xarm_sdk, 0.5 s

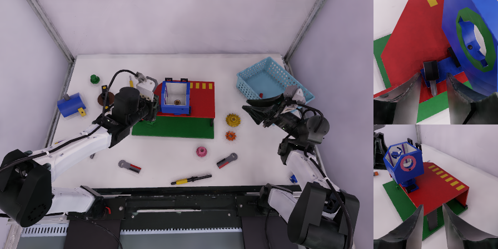R 291 -233 253, 61 78 13, 79 -61 -1, 25. L 356 100 151, 78 -42 -46, -47 -89 1, 31. Camera -89 -10 837, 47 -2 -88, -2 -100 1
right.set_servo_cartesian([290.7, -232.6, 253.1, -6.2, -82.6, -121.8])
right.set_gripper_position(248)
left.set_servo_cartesian([356.2, 100.3, 151.4, 179.0, -62.6, -26.8])
left.set_gripper_position(305)

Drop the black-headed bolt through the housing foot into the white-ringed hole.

right.set_servo_cartesian([290.7, -232.6, 252.8, -5.9, -82.6, -122.0])
right.set_gripper_position(247)
left.set_servo_cartesian([357.2, 99.3, 153.4, 178.8, -62.8, -26.6])
left.set_gripper_position(301)
